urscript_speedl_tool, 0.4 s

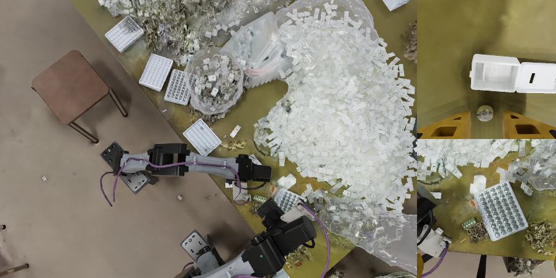R 224 1036 -33, 36 86 36, 69 1 -72, 93. L 106 1341 113, -1 100 1, -99 -1 -15, 19. Camera 1357, 0 98 19, 100 0 0

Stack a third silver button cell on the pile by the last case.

speedl(in_tool([0.000, 0.000, 0.000, 0.00, 0.00, 0.00]), a=5) # right
rq_move(0) # right
speedl(in_tool([-0.028, 0.015, -0.093, 0.15, 0.02, -0.21]), a=5) # left
rq_move(205) # left
